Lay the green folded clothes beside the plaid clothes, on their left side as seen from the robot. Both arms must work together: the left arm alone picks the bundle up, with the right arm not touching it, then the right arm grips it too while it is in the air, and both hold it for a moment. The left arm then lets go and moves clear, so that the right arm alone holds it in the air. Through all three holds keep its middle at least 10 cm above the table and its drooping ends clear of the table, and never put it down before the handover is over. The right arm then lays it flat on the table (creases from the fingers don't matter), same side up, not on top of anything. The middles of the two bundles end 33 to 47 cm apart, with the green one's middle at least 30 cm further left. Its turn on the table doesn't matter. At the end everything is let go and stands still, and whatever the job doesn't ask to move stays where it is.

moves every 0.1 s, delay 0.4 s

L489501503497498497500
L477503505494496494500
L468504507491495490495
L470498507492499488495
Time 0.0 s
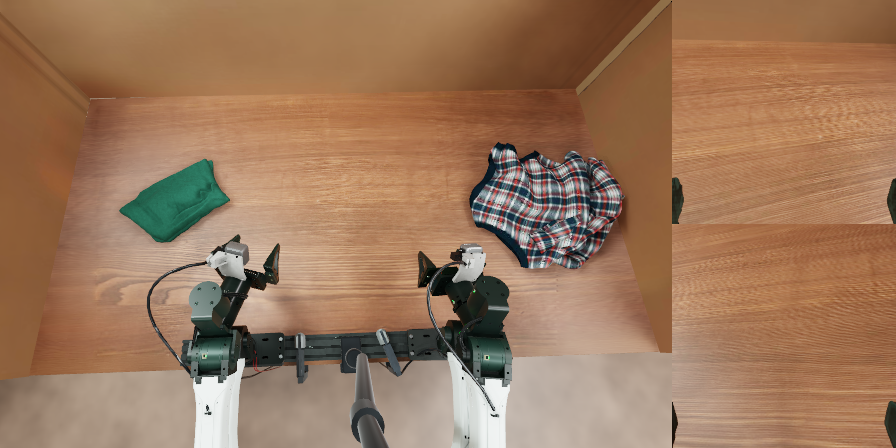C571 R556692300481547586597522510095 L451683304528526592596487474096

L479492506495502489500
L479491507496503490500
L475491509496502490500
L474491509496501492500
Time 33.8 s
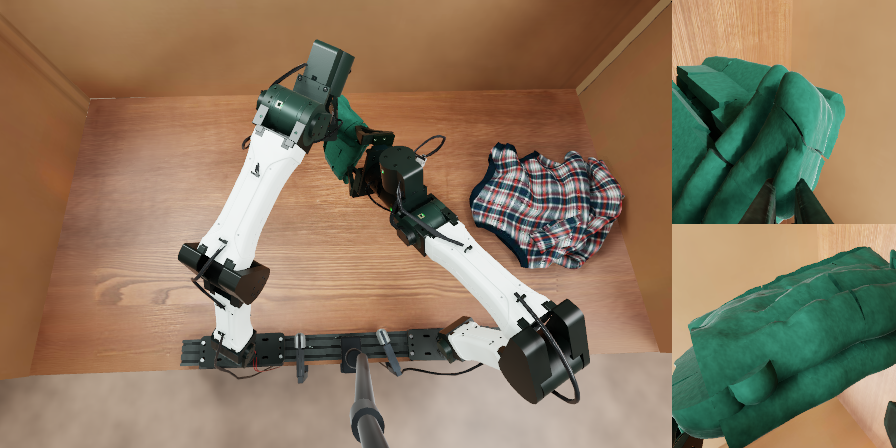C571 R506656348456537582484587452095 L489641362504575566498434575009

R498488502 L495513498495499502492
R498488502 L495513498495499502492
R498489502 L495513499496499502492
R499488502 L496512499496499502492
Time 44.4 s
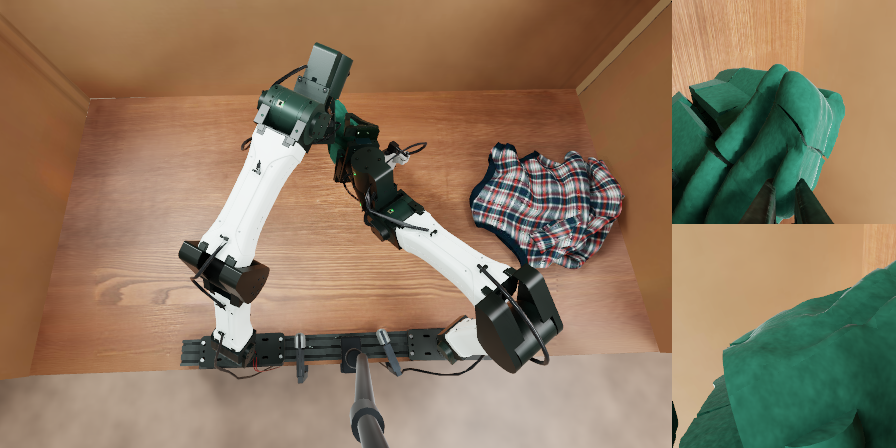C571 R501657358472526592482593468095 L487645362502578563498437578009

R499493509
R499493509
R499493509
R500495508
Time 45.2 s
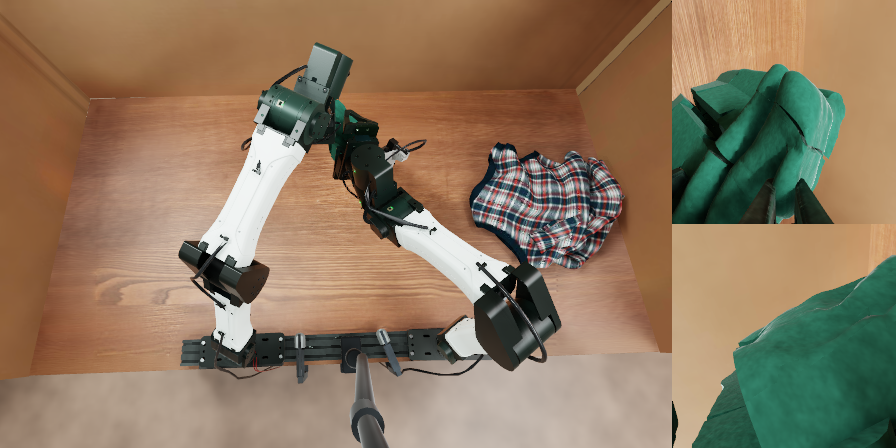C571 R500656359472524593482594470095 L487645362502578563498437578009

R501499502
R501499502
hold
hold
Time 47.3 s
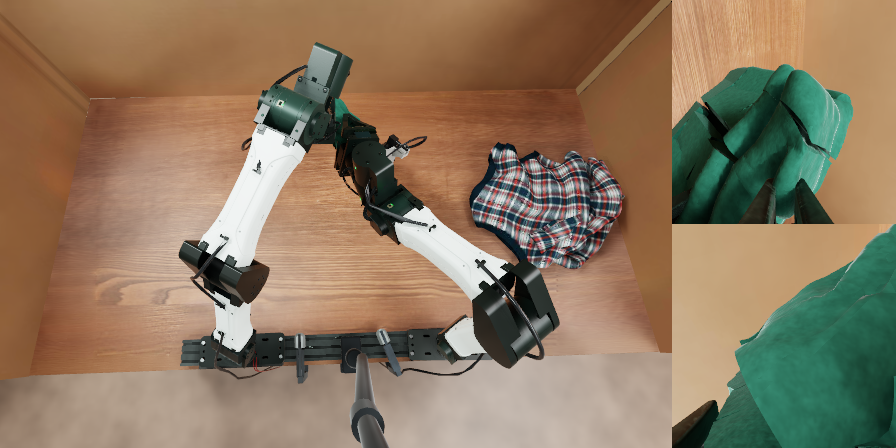C571 R500654361471523593481594471047 L487645362502577563498437577009

R500503498499500499460
R500503498
R500504498
R500503498
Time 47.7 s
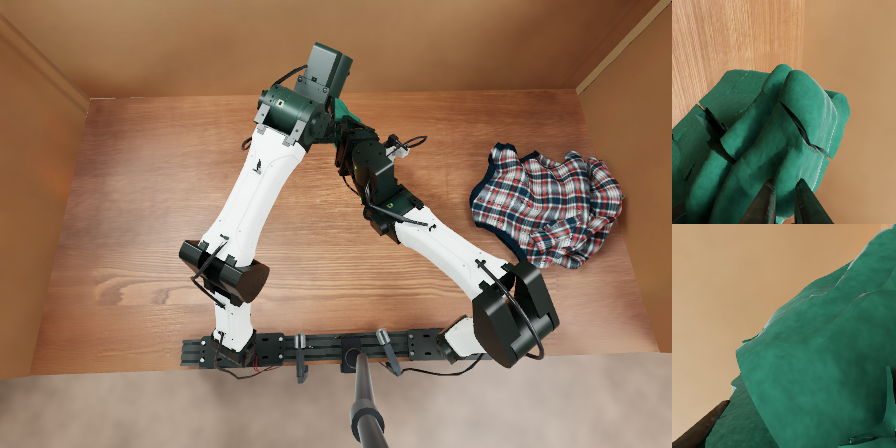C571 R500654361471523593481594471044 L487645362502577563498437577009

R500503498
R500503498
R500503498
R500503498
R500503499
R500502499
R501502499
R501502499
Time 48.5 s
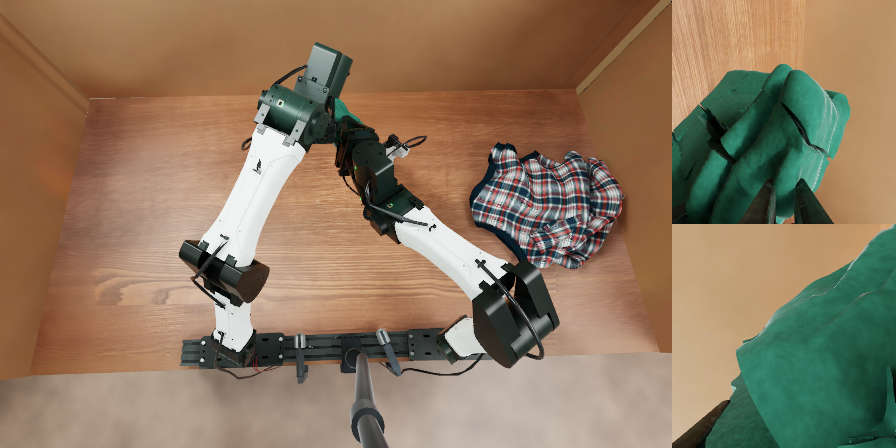C571 R500654361471523593481594471044 L487645362502577563498437577009

R501502499
R501502499
R501502499
R501502499
R501502499
R501502499
R500502499
R501502499
R501502499
R501502499
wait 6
L500499500500500500526
L500499500500500500526
L499499500500500500518
R497488502503499502490
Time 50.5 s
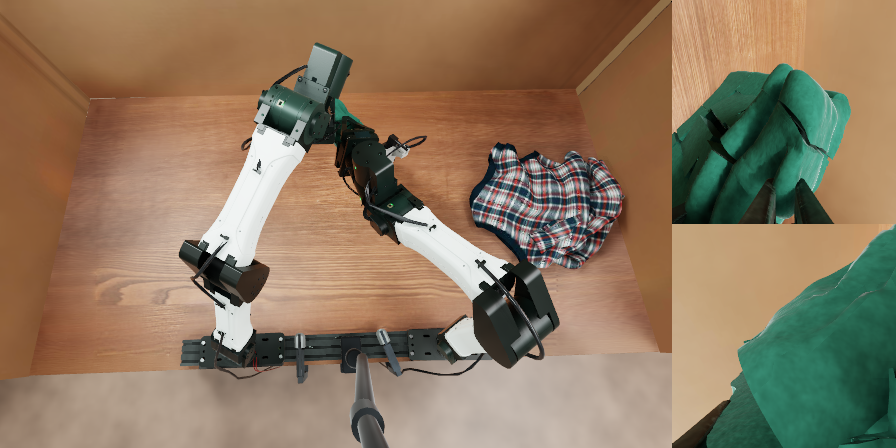C571 R500655360471523593482594471044 L487645362502578563498437578009

R497487503503499503490 L499499500
R497487503503499503490 L498498500
R496487502503499503490 L490487494501499501508
R496487502503499503490 L482477488501499501508
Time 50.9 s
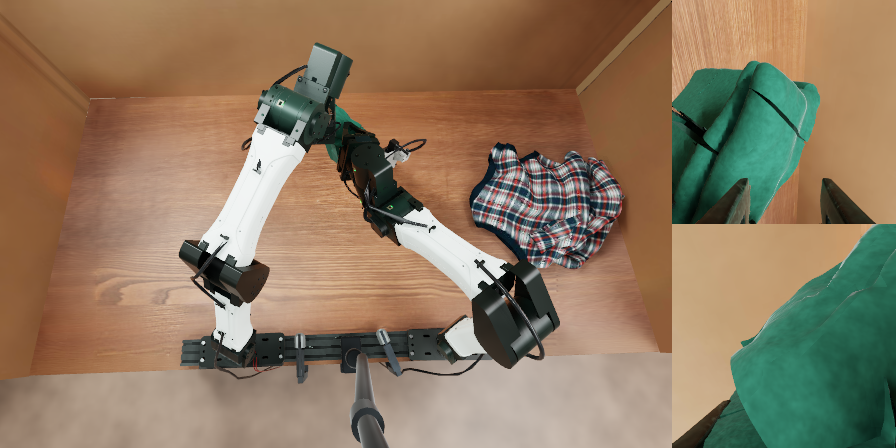C571 R501659360473527592484593468044 L488645362503578563498437578033

R496487502503499503490 L482474490
R497487503503499503490 L471477494503499500500
R497487503503499503490 L461488497
R496487502503499503490 L453498497
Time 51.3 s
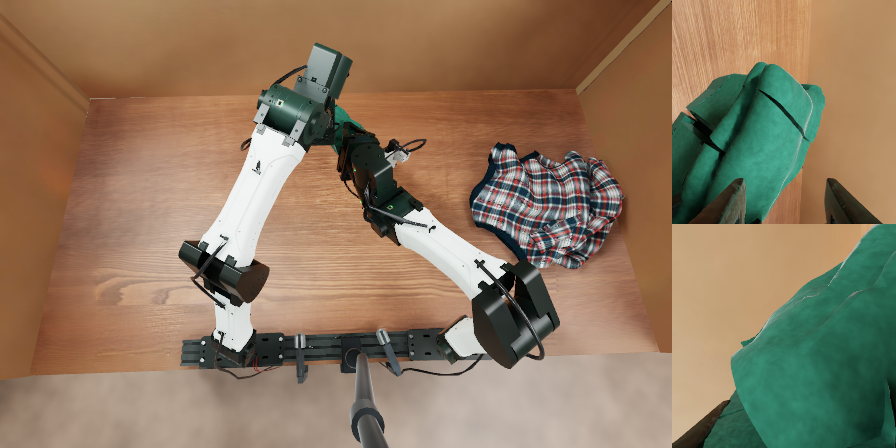C571 R501659360473527592484593468044 L487645360502579561499439579040

R497487502503499503490 L453506499
R497487502503499503490 L456511499
R496488502503499503490 L456514499498502502500
R497488502503499503490 L470511500499503502500
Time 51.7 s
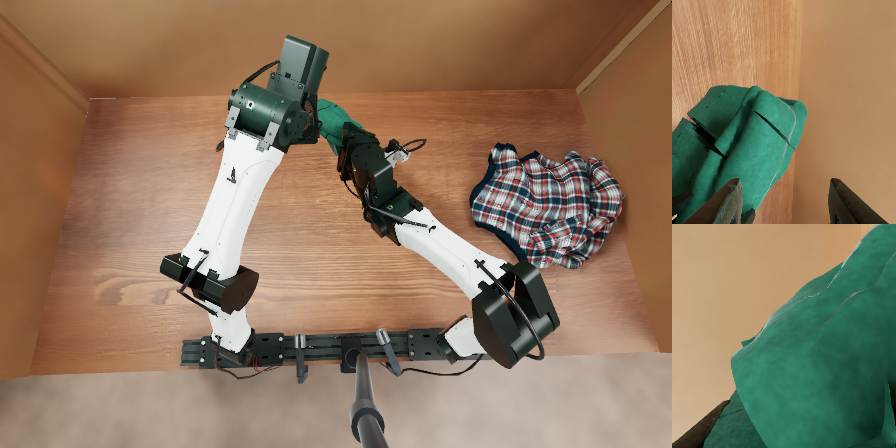C571 R501659360473527592484593468044 L476637358502577564496436577040

R497488502503499502490 L470510500499503502500
R497489502502499502490 L467511500499503501500
R497489502502499502490 L457512500
R497488502503499502490 L470509500
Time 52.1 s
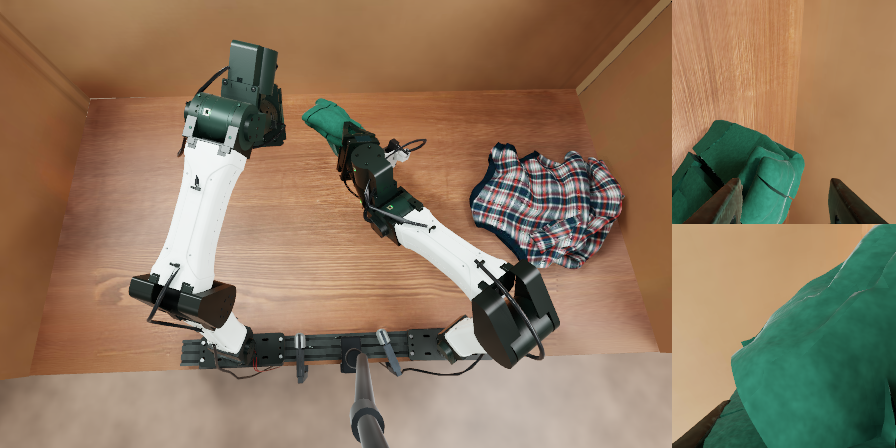C571 R501658360473527592484593468044 L461639357501577564495436577040

R501490505502494502490 L472509499499503502500
R506491508502489502473 L468510500499503502500
R506491507502490502473 L471510500
R507494507502484502473 L476509500
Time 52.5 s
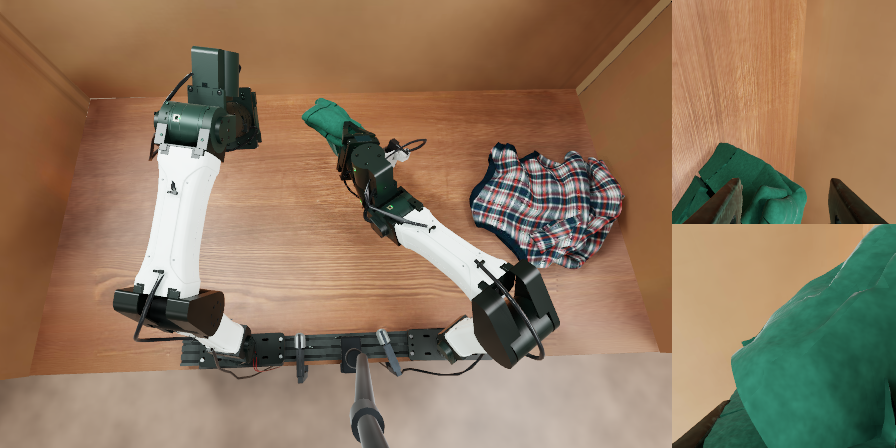C571 R501658360473527592484593468029 L450641357501577563495437577040

R508496507501478501490 L482508500
R514499509501474501490 L485506500
R512500507501471501490 L490505500
R506502505501468501490 L496505500
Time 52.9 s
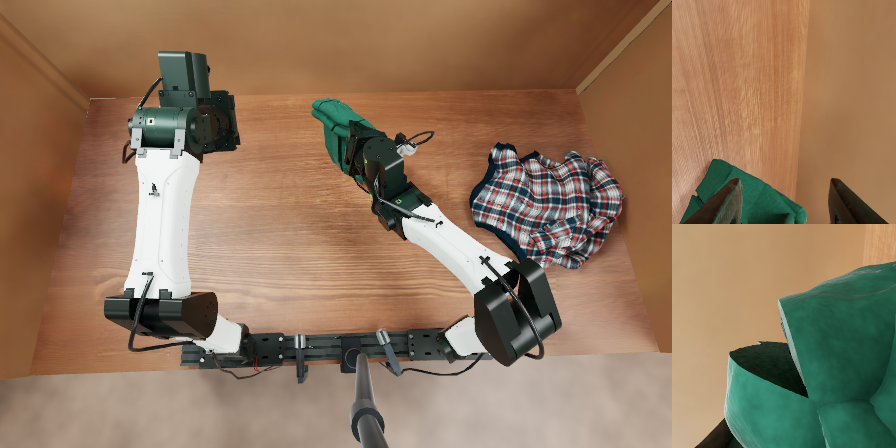C571 R505658363467527591484593467028 L442643357502578563496437578040

R503503505501466500490 L496505500
R503499506501465501490 L495504500
R504492506503465502490 L495504501
R505494505503465502490 L495504501
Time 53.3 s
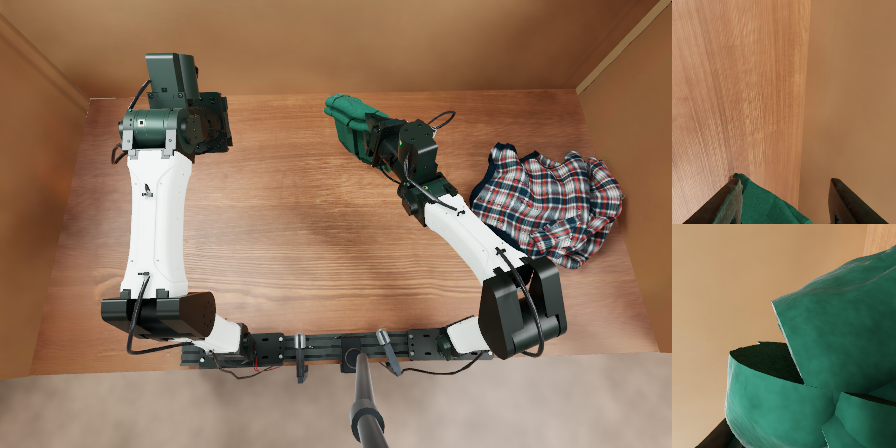C571 R515660368451528583490592463028 L439644357503578563497437578040

R506496504503465502490 L495504501
R508498501504465502490 L495504501
R510499499505466503490 L495504501
R511503487505469503490 L495504501
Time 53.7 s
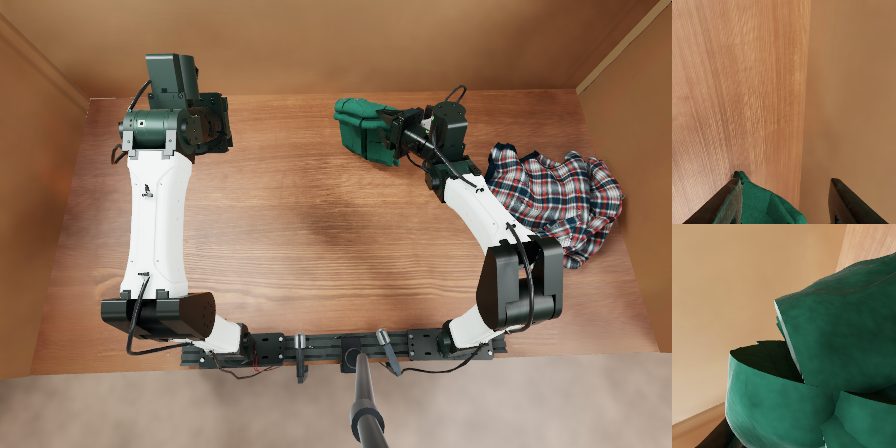C571 R521663373431530566500591458028 L439644357503578563498437578040

R512506477506472503490 L497504500
R509502477508477503490 L498502500
R506502476510483504490 L499502500
R504504472510487504490
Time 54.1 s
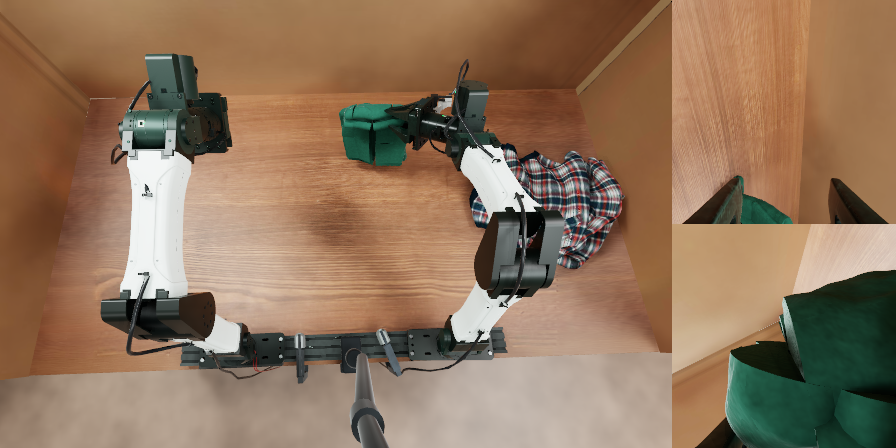C571 R527668375417535543511587451028 L438644357503578563498437578040

R504511465505490504490
R505515459500493503490
R504519459498496502490
R504523461497497501490
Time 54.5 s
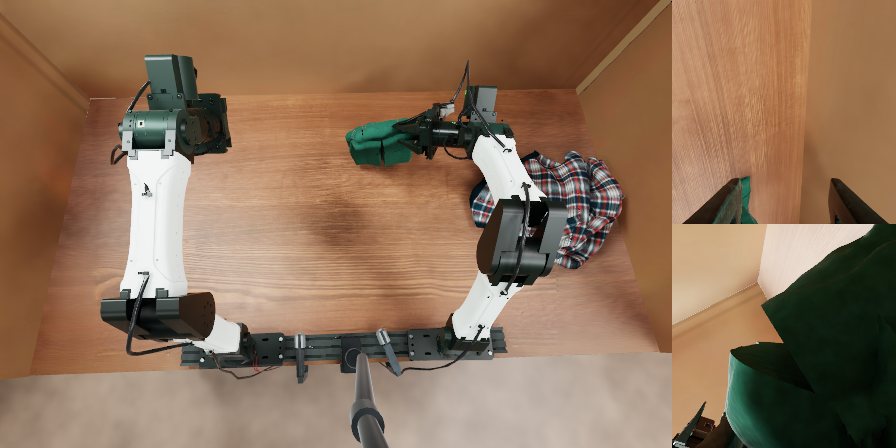C571 R531673368412536530519586453028 L438644357502578563498437578040

R506525462496498500490
R507525462496499500490
R507519463498499500490
R507514464499499500490
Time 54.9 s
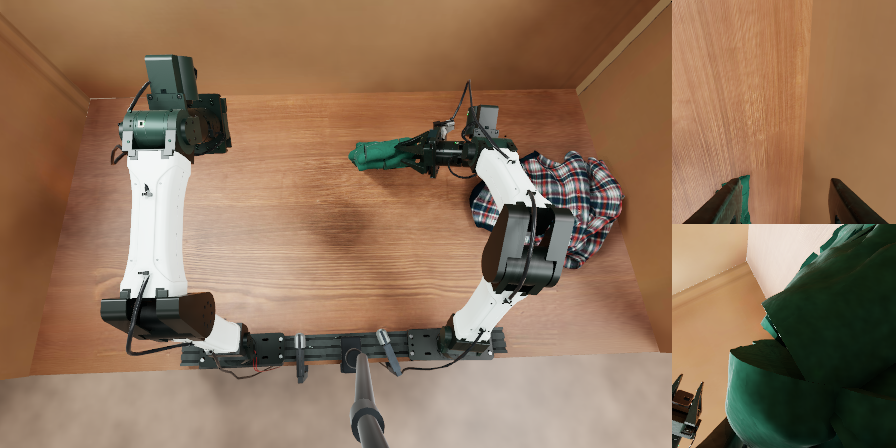C571 R532680355410535525521586454028 L438645357502578563498437578040

R506513465499499500490
R506514465499499501490
R506516464499499501490
R505516463498499501490
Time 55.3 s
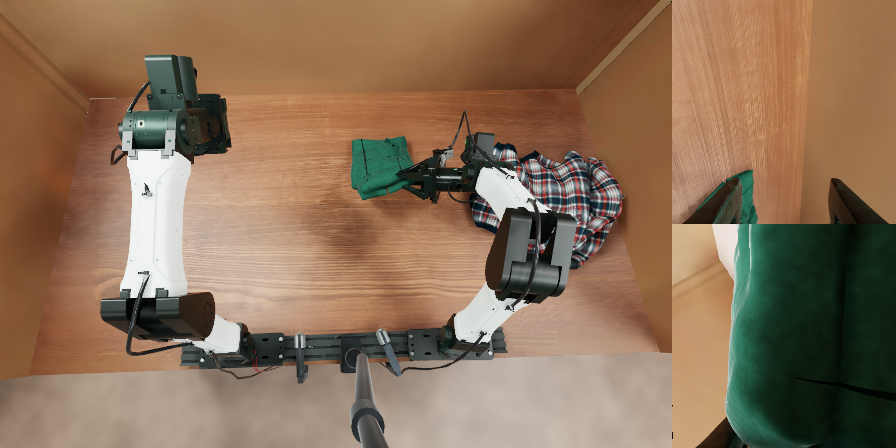C571 R535691343411540522524581447028 L438645357502578563498437578040

R505515465498499501490
R505514466498499502490
R505515465499499502490
R502508475
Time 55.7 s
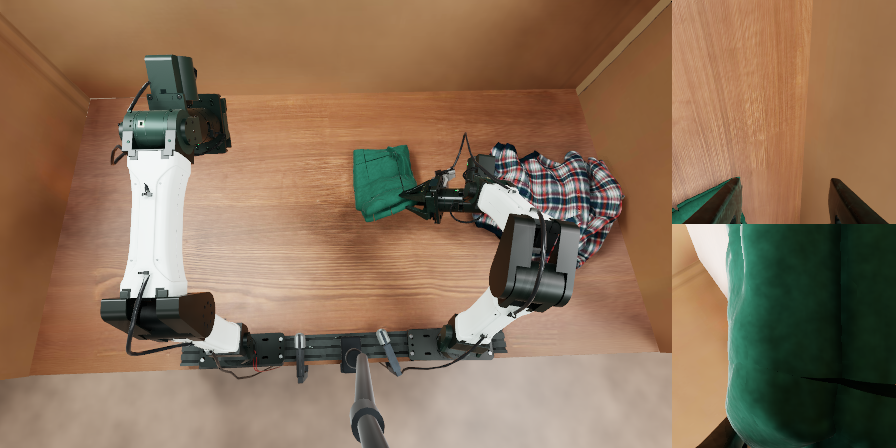C571 R537700332412544520526578444028 L438645357502578563498437578040

R502507474500499502490
R503509471499499502490
R504512467
R504514467498500501490
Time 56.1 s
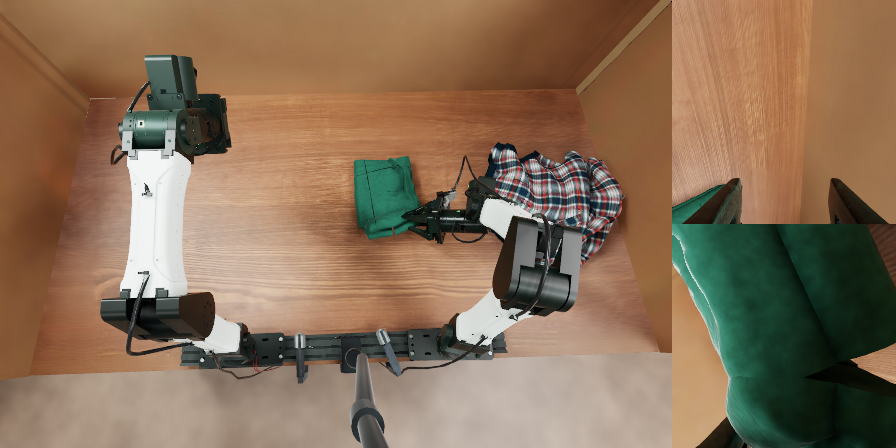C571 R540707322413547517528575440028 L438645357502578563498437578040

R502511476498499500521
R500507484498499500521
R500504490498499499517
R499499494
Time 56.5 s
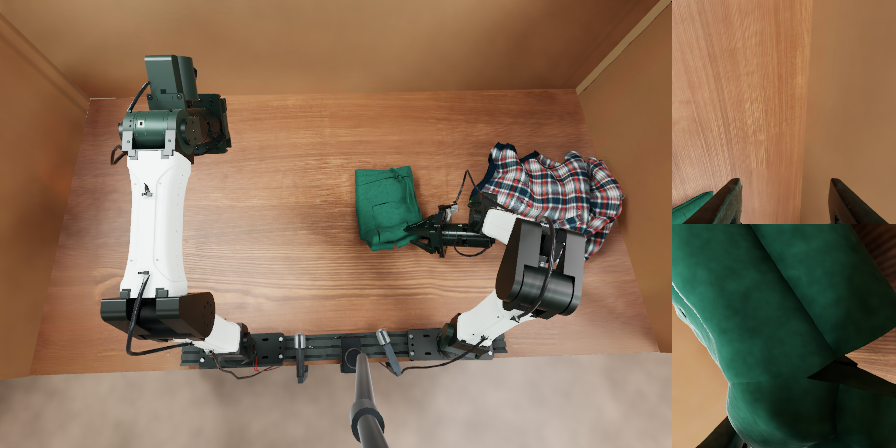C571 R541710314412545518526575440028 L438645357502578563498437578040

R498498495498501503500
R498497495498501504500
R498499496494501502520
R499502498489501500520
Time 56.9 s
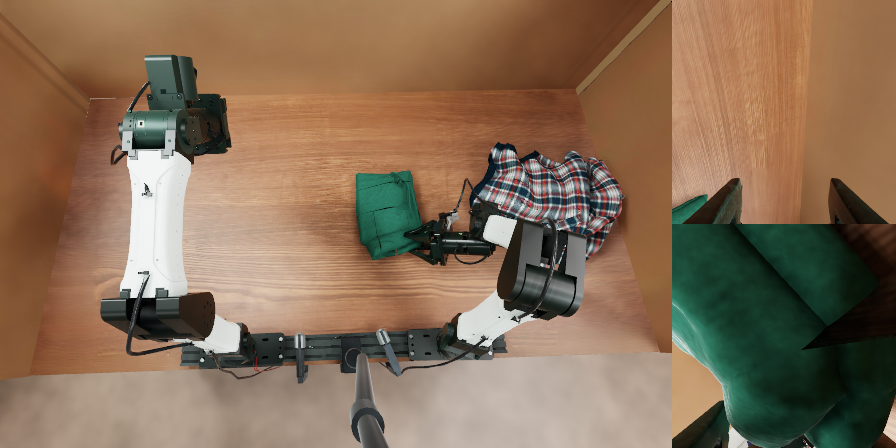C571 R542713311414549515531574440047 L438645357502578563498437578040

R506501494486502498518
R513500490485502497509
R518497484484502496514
R523493484486501495510
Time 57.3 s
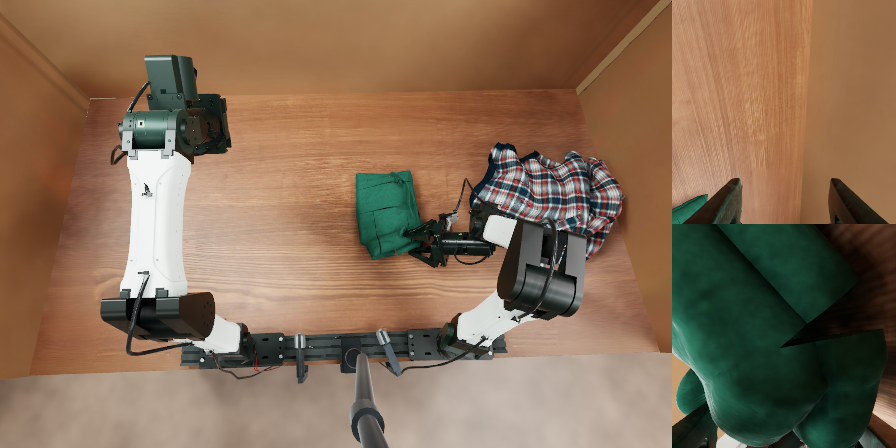C571 R542713310415550514532571437067 L438645357502578563498437578040

R518480489494500497506
R513468495
R508461499506500500500
R506459503509500501500
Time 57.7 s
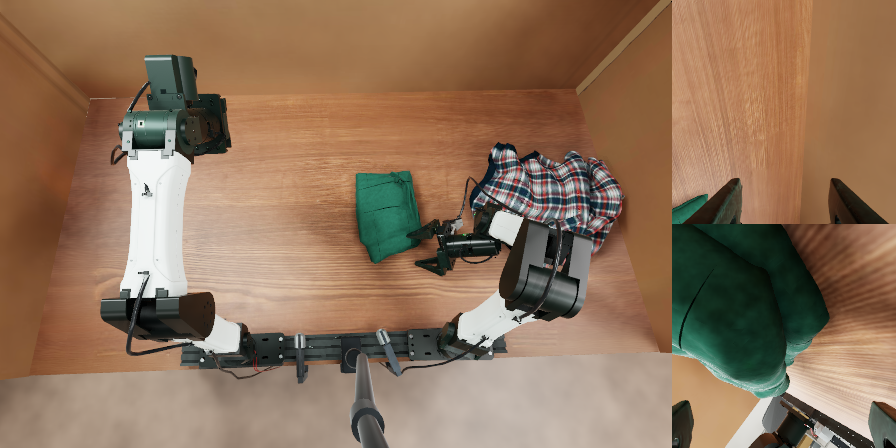C571 R547712304417556504533555423085 L438645357502578563498437578040

R504462503508501502500
R504466504508501502500
R503471504507501502500
R502479505506501502500
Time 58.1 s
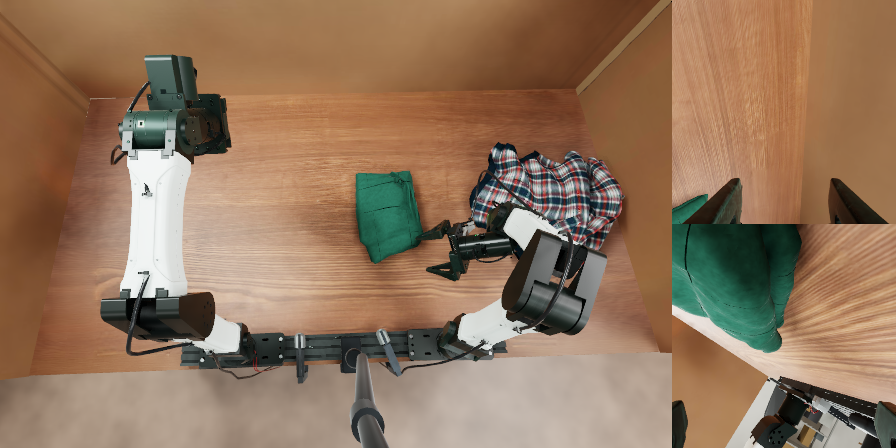C571 R550702301418557502535553423086 L438645357502578563498437578040

R501481504505501503500
R501481504504502503500
R501481504505502503500
R501482505505502502500
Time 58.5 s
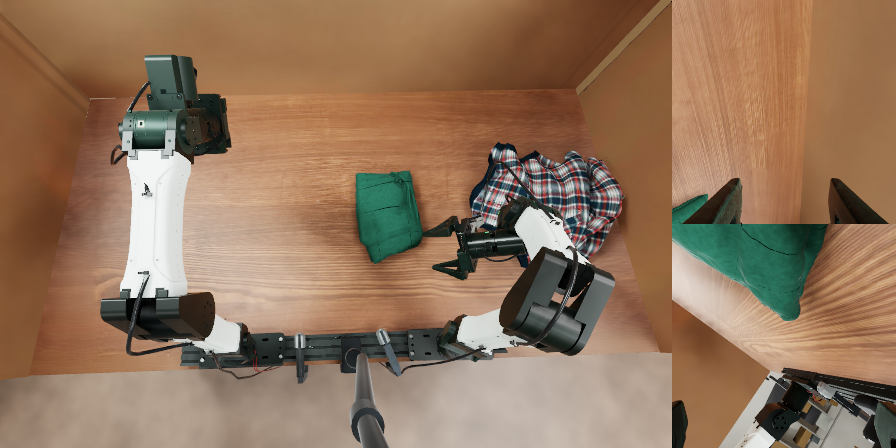C571 R551694301418557503536556425086 L438645357502578563498437578040

R501482505504502503500
R501482505504502503500
R501483505504503503500
R500485504504503503500
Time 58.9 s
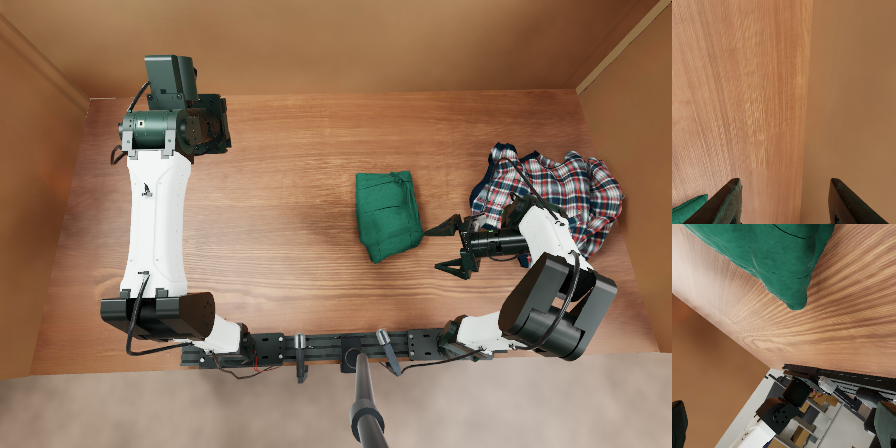C571 R551691300418556504536557426086 L438645357502578563498437578040

R500487505504503503500
R499489505503502503500
R499490505503502503500
R499490505503503503500
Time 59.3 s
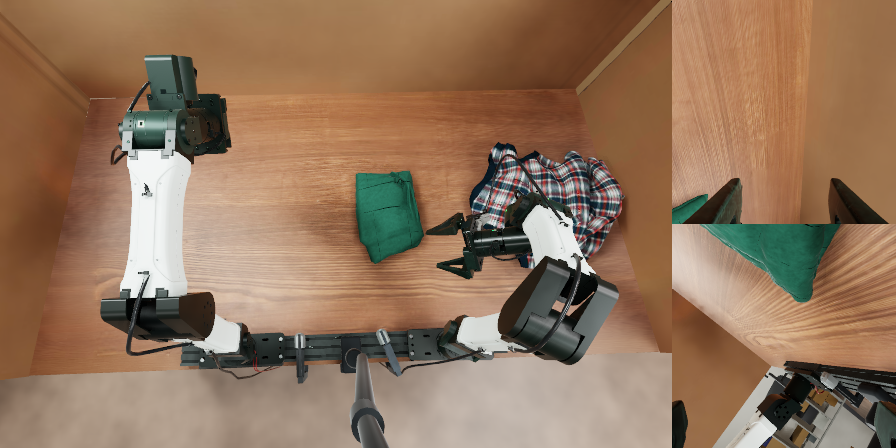C571 R551688300417556504536558427086 L438645357502578563498437578040

R499491505502503503500
R499491505502503503500
R499491505502503503500
R499491505502503503500
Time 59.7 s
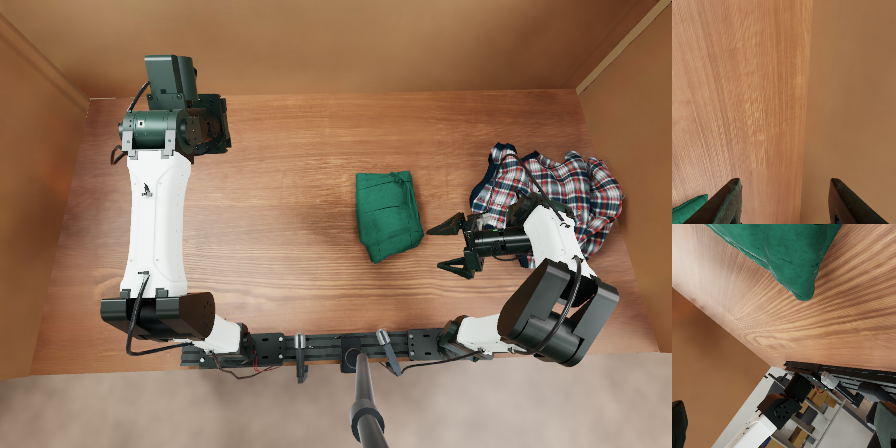C571 R551687300418556505536559428086 L438645357502578563498437578040

R499491505502503503500
R499491504502503503500
R499494504502502503500
R499496502
R500498502
R500498501
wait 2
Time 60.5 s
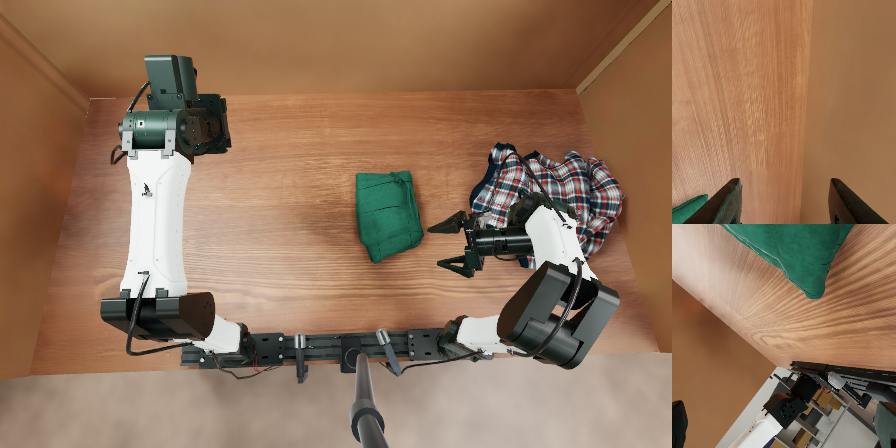C571 R551686301417555507533561428086 L438645357502578563498437578040

hold
hold
hold
hold
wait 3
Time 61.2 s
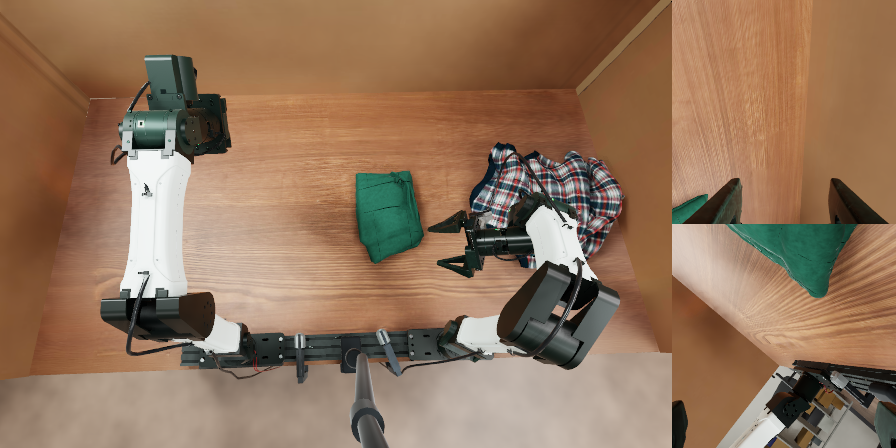C571 R551685301416554508533561428086 L438645357502578563498437578040

hold
hold
hold
hold
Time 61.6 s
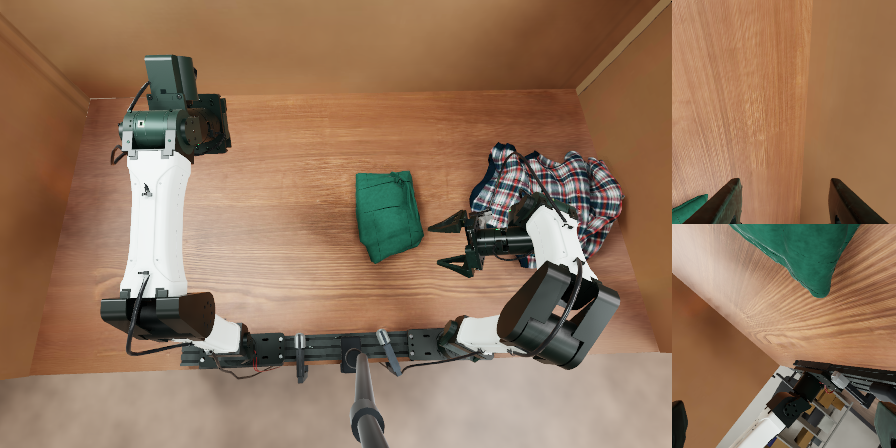C571 R551685301416554508533562428086 L438645357502578563498437578040

done
